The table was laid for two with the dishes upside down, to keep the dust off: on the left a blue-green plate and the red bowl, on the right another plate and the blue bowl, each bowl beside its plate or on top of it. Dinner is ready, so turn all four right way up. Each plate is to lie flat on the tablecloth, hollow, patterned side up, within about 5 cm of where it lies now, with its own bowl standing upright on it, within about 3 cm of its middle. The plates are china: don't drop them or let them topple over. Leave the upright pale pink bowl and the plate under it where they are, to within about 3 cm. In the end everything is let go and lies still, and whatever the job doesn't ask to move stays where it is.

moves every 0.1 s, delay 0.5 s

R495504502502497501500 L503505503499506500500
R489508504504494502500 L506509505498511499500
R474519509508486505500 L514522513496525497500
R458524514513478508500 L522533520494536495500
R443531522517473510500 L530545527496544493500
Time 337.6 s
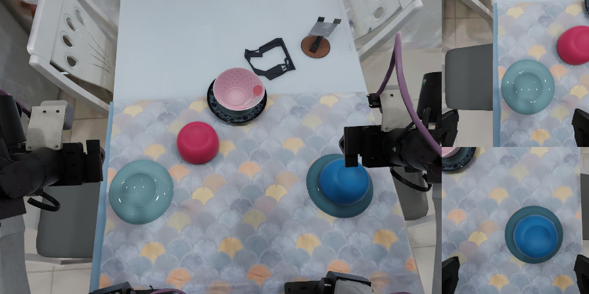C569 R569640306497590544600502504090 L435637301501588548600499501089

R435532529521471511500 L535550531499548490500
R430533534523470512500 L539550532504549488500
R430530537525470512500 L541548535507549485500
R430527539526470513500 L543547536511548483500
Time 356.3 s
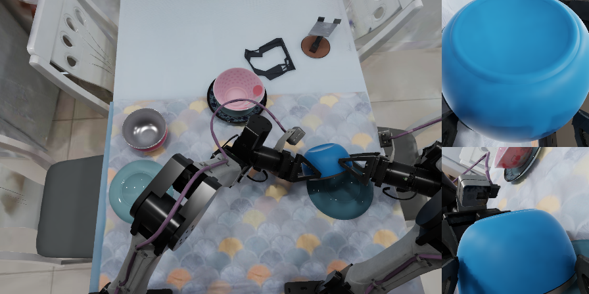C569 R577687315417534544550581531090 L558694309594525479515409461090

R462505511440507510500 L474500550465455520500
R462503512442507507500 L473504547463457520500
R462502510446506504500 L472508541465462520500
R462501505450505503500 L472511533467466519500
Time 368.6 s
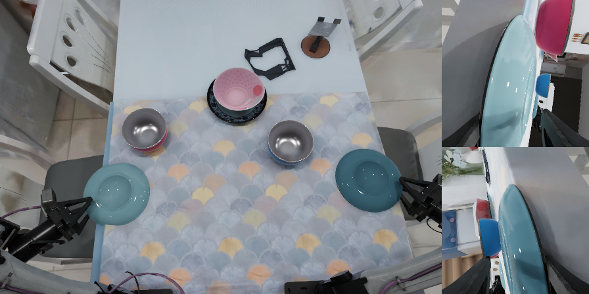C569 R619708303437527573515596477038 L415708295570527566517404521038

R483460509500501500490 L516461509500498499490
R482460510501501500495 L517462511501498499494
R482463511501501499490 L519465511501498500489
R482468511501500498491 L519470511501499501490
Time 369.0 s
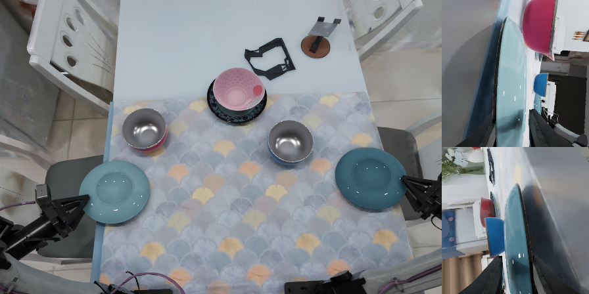C569 R618700304437528573518596478019 L416701296570528565521404520019

R484473510500500498493 L516477510500500503493
R487478509501500497494 L512481509500499503494
R493475507501501497494 L506478508501498502494
R498472506502501497494 L501474507502498502494
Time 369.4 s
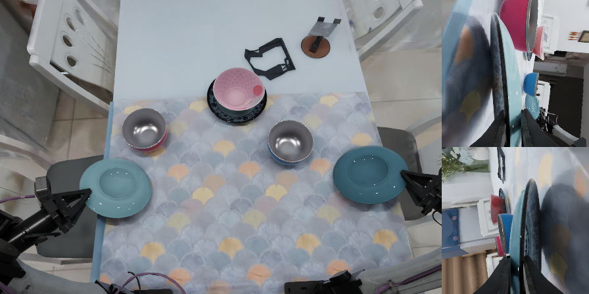C569 R612690305437528572516596478008 L421690298570527566518404520008

R501475505502502497494 L498478506503498502495
R502480505503501498495 L498482506504499501495
R502483505503501498495 L498485506504499502495
R502485505503501498495 L498486506504499502495
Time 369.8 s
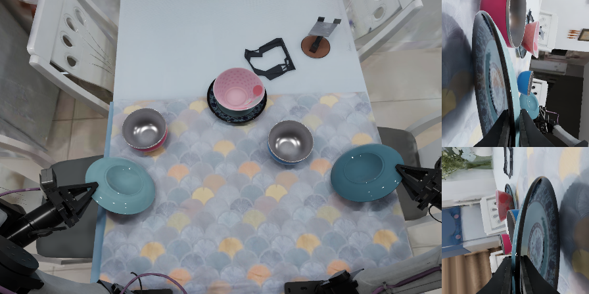C569 R607685307436528571516596477006 L426685300571528564519404521006

R502486505503501498495 L498486506504499502495
R502486505503501498495 L498487505504499502495
R502486505503501498495 L498487505504499502495
R502487505503501498495 L499490504504499501495
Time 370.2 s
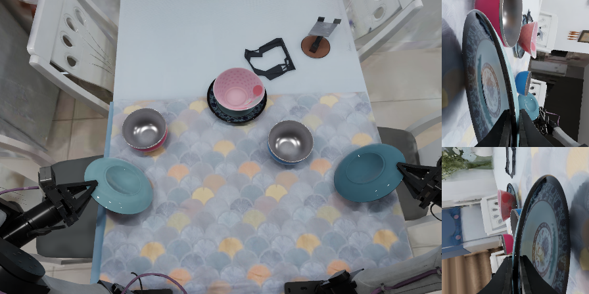C569 R606681307436529571517596476005 L427682300571529564518404523005

R501491503 L499494503
R501496502 L500497502
L499498502
L499498501
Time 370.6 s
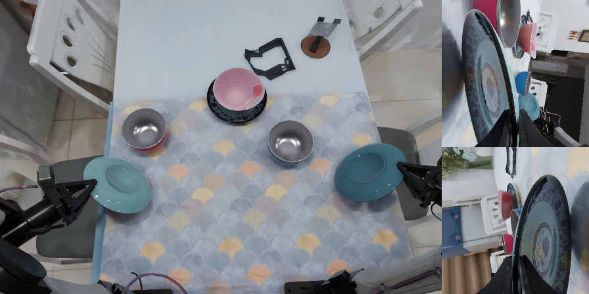C569 R606680307436529571518596476005 L427680301570530565520405522005

L500499501
hold
hold
hold
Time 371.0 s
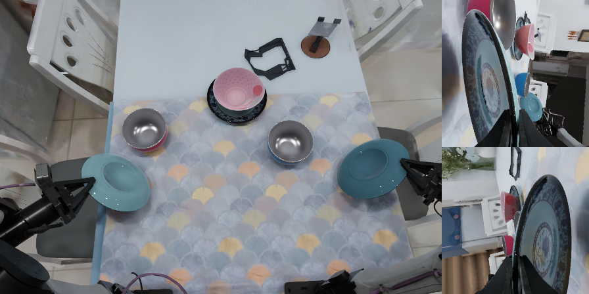C569 R606677308437529572519596478005 L427678301570529565521404520005

hold
R499497500499500498495 L501496500500501502495
R497492500499499497495 L502490499500501504495
R494484500499498491495 L506482499501503510495
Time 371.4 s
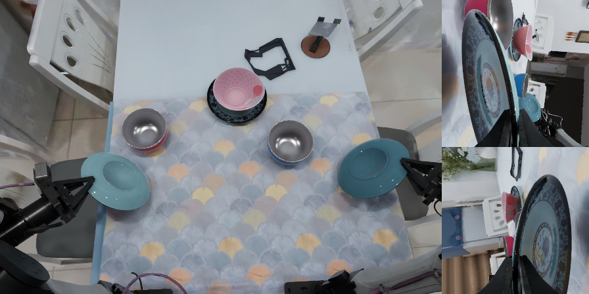C569 R607677308437528573519596479005 L427678302570528566520404520005

R490478499499497485495 L508476498501504515495
R485475498497495477495 L513473497501506522495
R481477497495494472495 L515476496499508528495
R477487496493493466495 L518484495499509535495
R476494496492493461495 L517491495500509541495
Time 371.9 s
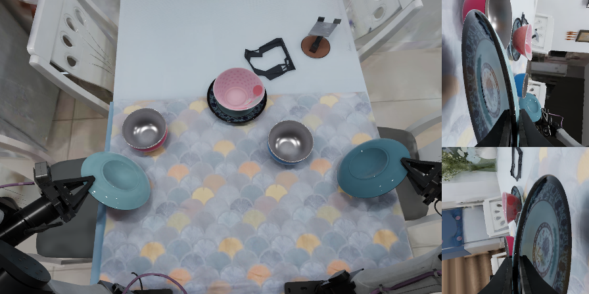C569 R606676308438529573518596478005 L427676302570528566521404519005

R477503496492494457495 L516500495501509545495
R482508497493495454495 L512506496502508548495
R487514499494496452495 L509515497502506549495
R492518501494497450495 L505521499503505550495
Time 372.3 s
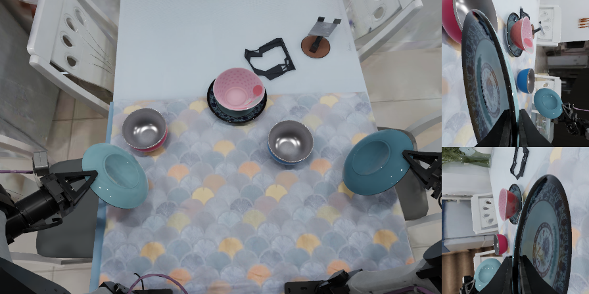C569 R602665309441538571535592481005 L432666301568536564537408513005

R497523502496498448495 L500526501505503552495
R502525504498499447495 L495526505509502553495
R507528506500500445495 L490529509512501554495
R511528510502501444495 L487528514515500554495
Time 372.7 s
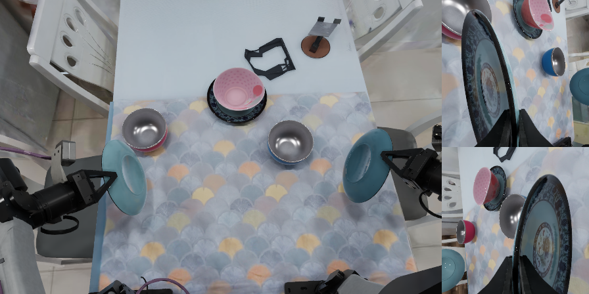C569 R585659306453562562571569485005 L447660298558561554573432499005

R516529513505502443495 L484529518519500554495
R519527515508503443495 L483528522522499554495
R522524518512503443495 L482526524525499553495
R522520520515503444495 L482522526528499551495
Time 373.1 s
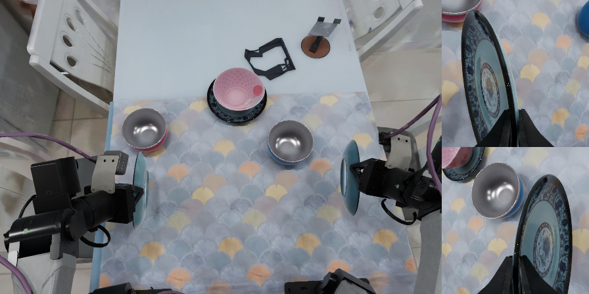C569 R572664301470579553592539493005 L457666291541580544591462484005

R522517520517504448495 L482520526528499547495
R521514520517505451495 L483517524528500544495
R520507520519505457496 L485511523527500537495
R518502519520505461496 L487506522527500533495
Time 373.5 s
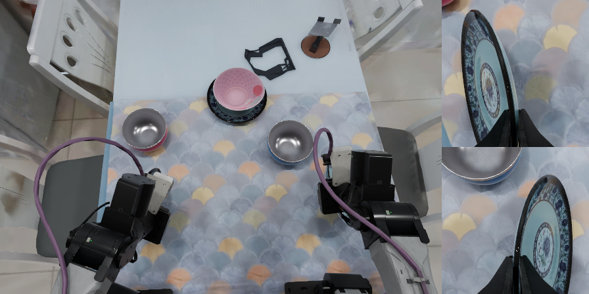C569 R562682295504590544599490512005 L464683284506591540591511461005

R516499519521504468496 L489503522526500526495
R515499519521504472496 L490504520525500522495
R514497518521504478496 L491502520523500516495
R512496517520504483496 L492501518521500512495
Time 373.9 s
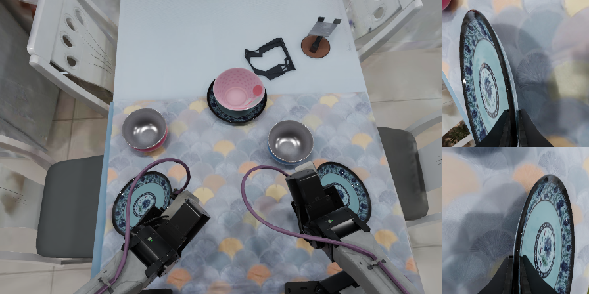C569 R560696293536581547582449526005 L463697283473583549569552450005

R510497516519504488496 L494501517518499508495
R509499514517504491496 L495503515516499505495
R508499512515504493496 L496504513514499504495
R507500510514503495496 L496505510512499503495
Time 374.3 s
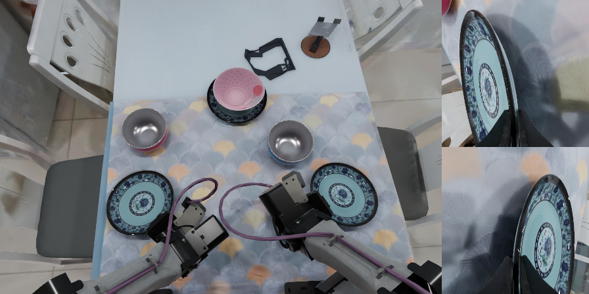C569 R561704293553568550565429528005 L462704283457571556551570451005

R506500507512503496496 L497505508510499502495
R506501505510502496496 L497505507509500501495
R504499505508502497496 L497503506508500501495
R505499503507502497496 L497502505507500501495
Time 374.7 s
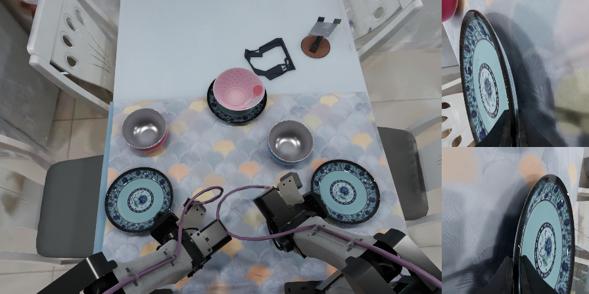C569 R563707295559560554558422522005 L461707286452563561546577456005

R505498502506501497496 L497501504506500501495
R505498502506501497496 L497501504505500501495
R505498502506501497496 L497501503505500501495
R505498502505501497496 L497501503505500501495
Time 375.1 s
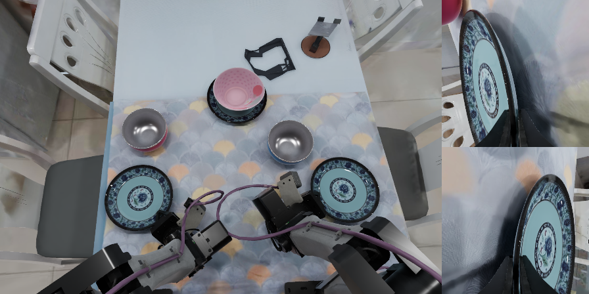C569 R563709297561556557558420517005 L460709287451559564544580460005

R504498502505501497496 L497500503504500502495
R503497502504501497496 L498499502503499501495
R503496502503501498496 L498498502
R502496501502501498496 L499498501
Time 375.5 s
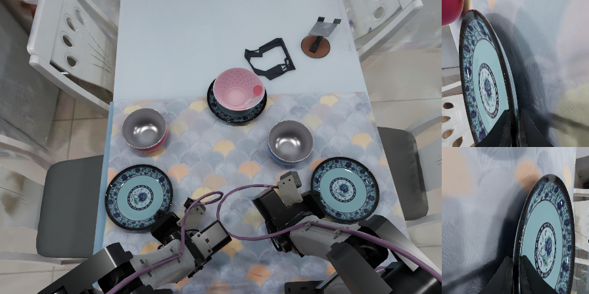C569 R563709297561555557558420516005 L460709287451559565545580461005

R502496501
R502496500
R502496500
R502496501
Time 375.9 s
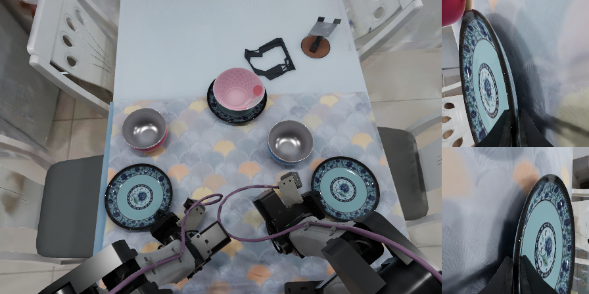C569 R563709297561553559557419513005 L460710288451557566544582463005

R502496501
R502496501
R502496501
R501496501
R501496502
R500497502
R500497503
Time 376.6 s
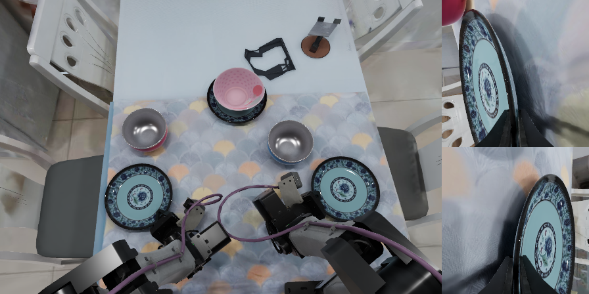C569 R563709297561553559557419513005 L460710288451557566545582463005

R499498502
R499498502
R499499502
R499499502
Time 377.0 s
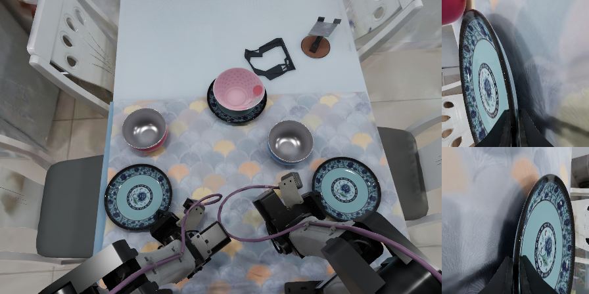C569 R564709297562553558556419513005 L460710288451557566545582464005

R499499502
R499501501501500500514 L500499501501501501514
R499502501
R498501501500500501507 L500498501501501501507
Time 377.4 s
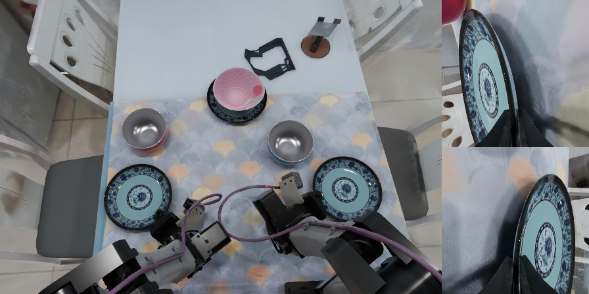C569 R564709297563552558556418512005 L460710287451557566545582464005

R496502500 L501497501
R493500497498499503500 L503494497
R490498494499499503500 L505491494
R485493489499499504505 L509486488501500500505
R482490484498500504505 L511482484501499499505
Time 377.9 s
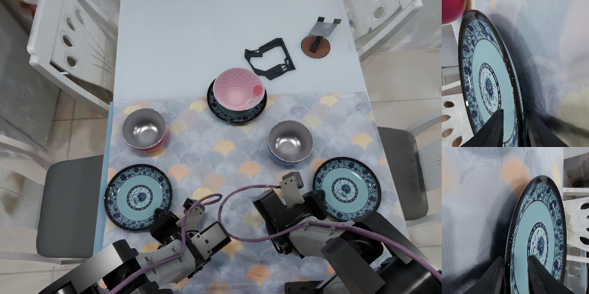C569 R565708297564549559554417511017 L460710287451557566545582464017

R487482484496503506508 L507467485499495497509
R495478484492506507506 L501453487496491496506
R502469485485512516509 L489439500487481488508
R503465484477515524506 L479433510478473484506
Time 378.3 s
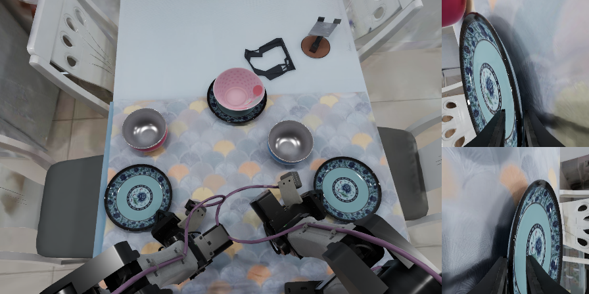C569 R563706297563548561554416510015 L461709286451556567543582462015

R504469495473515532508 L462454531473469478509
R504478503470513536506 L458480543470474474506
R503499514471508539509 L458507551472481469508
R497513524475503543506 L470516559479487463506
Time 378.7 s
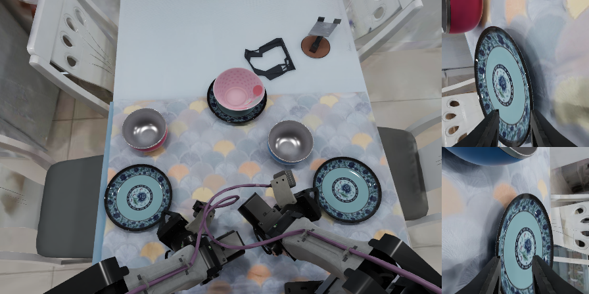C569 R557696297561549562558419507025 L467698285452558566548580464025

R491523533482499546508 L480516568491492458509
R486525541490496548505 L484511576501493456506
R481520543499495549506 L489506573511494457506
R478514545506494548500 L492503570517494459500
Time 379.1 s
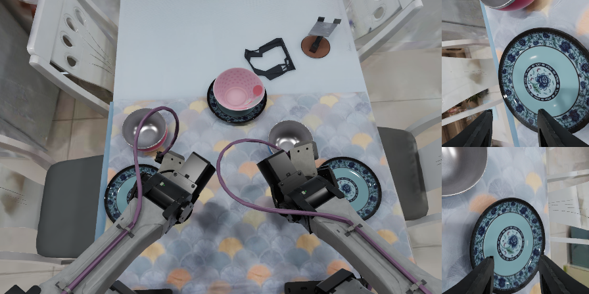C569 R561679303555570545578438501036 L453681299450580534579558480036

R475508537509493539500 L501501553517498469500
R474504532509493531500 L506497544515501477500
R474501522507493522500 L511494531512504486500
R477499517506493517500 L512492522510504491500
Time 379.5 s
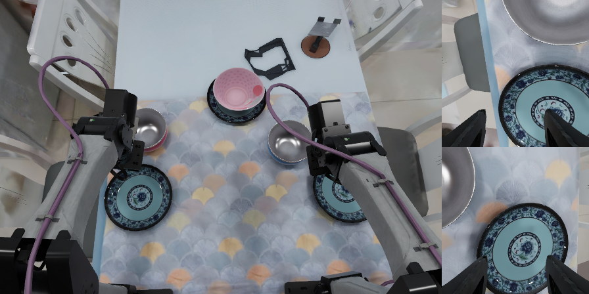C569 R568682314531591526595468499046 L437686318477596516597524496046

R480499512505494514500 L510493515508504494500
R482499510504495512500 L507494513506504495500
R484500509503495511500 L507495511505503496500
R485500508503496510500 L506495511505503496500
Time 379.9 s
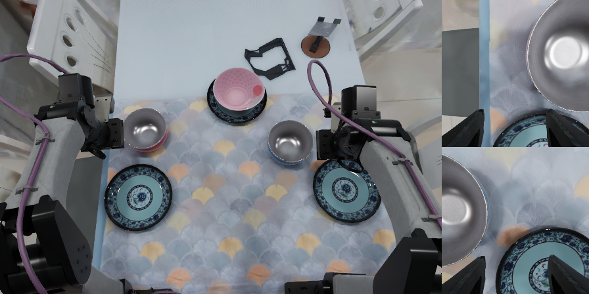C569 R568685322506595529600495497048 L432688331500597525600498507048

R487500507502496510500 L504495510505502497500
R489499505502497508500 L503496507504502498500
R491499503501498507500 L501498504
R493499502501498505500 L500499502
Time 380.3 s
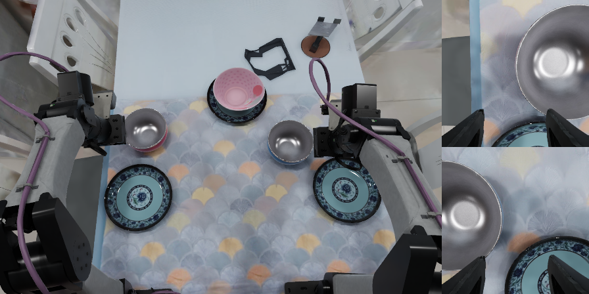C569 R566685324501595531600499499048 L433688333504596528600495505048

R495499501500499503500
R498500500
L498500499
hold
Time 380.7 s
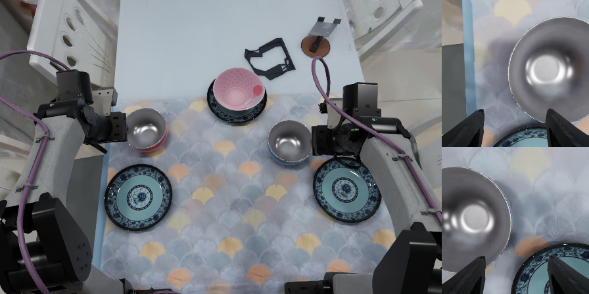C569 R564685325495594533600505502048 L435687336507594532600491503048

hold
hold
hold
hold
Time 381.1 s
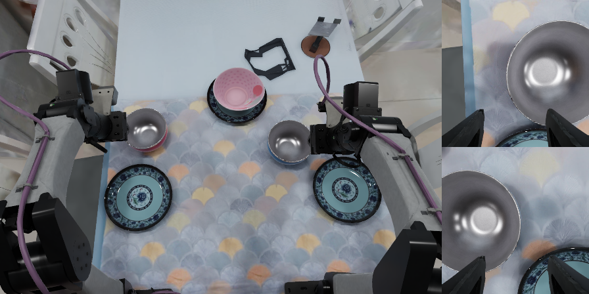C569 R563685326491594533600509503048 L435686336508594533600491502048

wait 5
R500508502 L499507503
R500514506 L499513507
R499525512500500500494 L499525512499500501494
R499531516501500500494 L500534516499500501494
R498533516502500500489 L500536517500500501488
R498532514502501500492 L501532516501500501491
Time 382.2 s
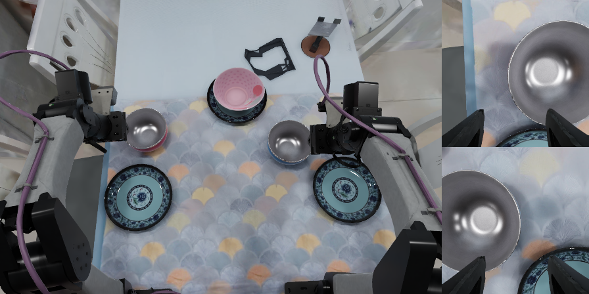C569 R563685326491594533600509503048 L434686336508594533600491502048

R497523512503501500487 L501524513502499501488
R497515510503500499491 L501519508502499501492
R496508507503500499469 L502513504501499501468
R496505504502499500473 L502511500500499501472
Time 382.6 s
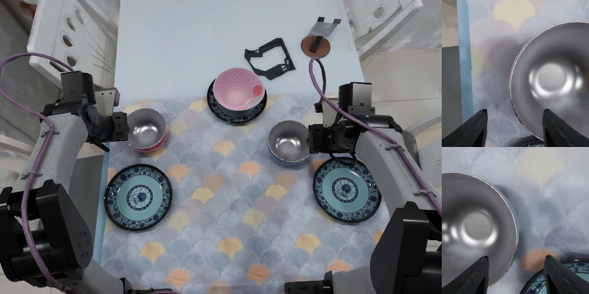C569 R563692328491595531600509503041 L434694339508595531600491503041

R497504501501500500490 L503510498499499500490
R496505499 L503510498
R496505499 L503510497
R497505499 L503510497
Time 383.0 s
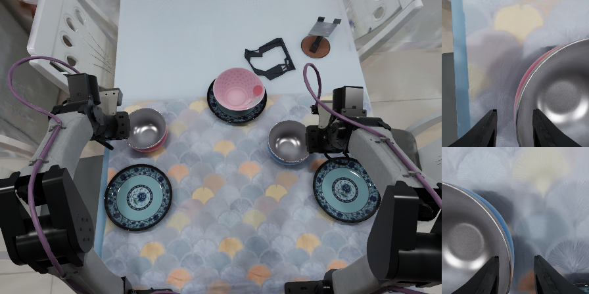C569 R563699331492595531600508502018 L433699343508594533600491502018

R497499499 L503504497
R497493498 L503498496
R498483497 L503488495
R498474497 L503478496
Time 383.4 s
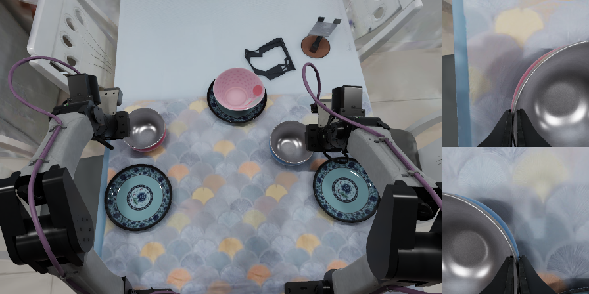C569 R563699332492594533600508502004 L433699344508594534600491502003

R498467498 L502472496
R499461503 L502467500
R499464505504499500497 L502471501
R499471504505499500497 L502476501
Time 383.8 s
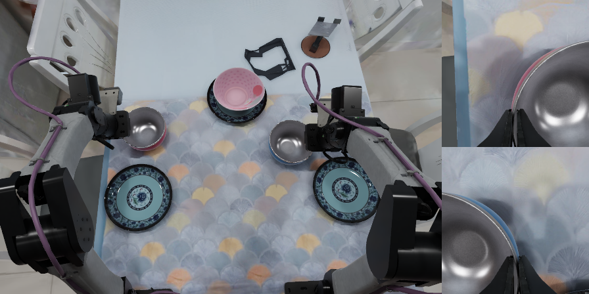C569 R563699333492594533600508502004 L433699344508593535600491503003

R499478503504499500497 L502479501
R499480503504499500497 L502479502
R499480504504499500497 L502479504504500500497
R499480505505500500497 L501478504504500500497
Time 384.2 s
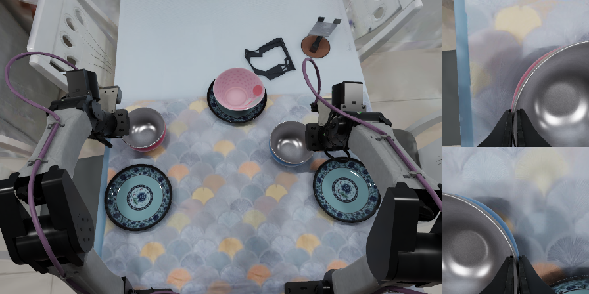C569 R563696331492595529600508501004 L433696343507595531600491503003

R499481505505500500497 L501479505504500501497
R499486505504500500497 L501483504504500500497
R499494503 L501491502
hold
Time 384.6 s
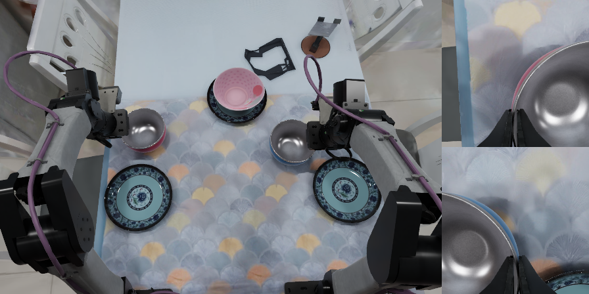C569 R563694331492595529600508501004 L434696342508595529600491503003

R499503499 L500504499
R499502499 L500504499
R499502499 L500504499
R500502500 L500504499
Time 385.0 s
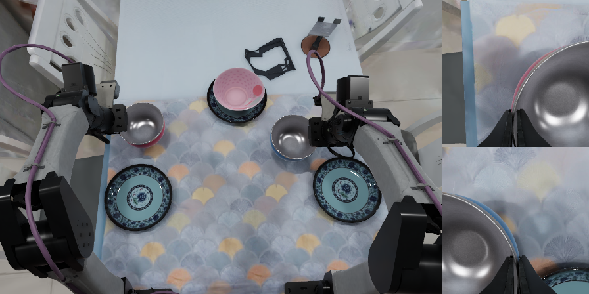C569 R562689332492594533600507502004 L434690343507594533600492503003

R500502500 L500504499
R500502500 L500504499
R500502500 L500504499
R500502500 L500504499
R500502500 L501504499
R500502500 L501504499
R500502500 L501503499
L501503499
L501503500
L500503500
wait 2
R505501495 L500501494
R510500490 L499501487
R520500480 L498499473
R528499470499499500497 L497491464
R530495469 L495481466504500501497
R530491469501497499497 L493476469507501502497
